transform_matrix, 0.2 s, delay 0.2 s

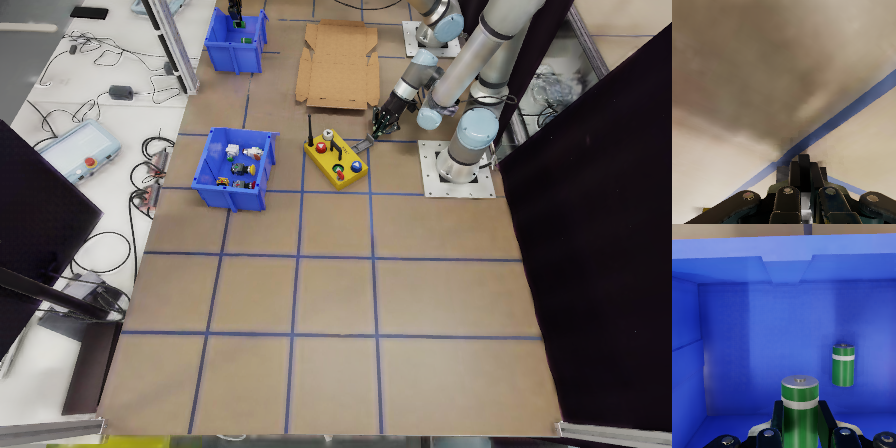R 835 -228 152, 0 1 -100, -3 -100 -1, 25. L 289 240 29, 45 35 -82, -60 80 1, 9. Camera 465 1133 1020, -3 -46 -89, -100 -1 3
right matrix: 1.000 -0.029 -0.004 0.835 -0.029 -1.000 0.007 -0.228 -0.004 -0.006 -1.000 0.152; gripper: 0.025
left matrix: -0.658 -0.602 0.453 0.289 -0.492 0.798 0.347 0.240 -0.571 0.006 -0.821 0.029; gripper: 0.009

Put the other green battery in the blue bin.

right matrix: 1.000 -0.029 -0.002 0.834 -0.029 -1.000 0.006 -0.227 -0.002 -0.006 -1.000 0.121; gripper: 0.000
left matrix: -0.658 -0.602 0.452 0.304 -0.492 0.798 0.347 0.250 -0.569 0.006 -0.822 0.029; gripper: 0.000
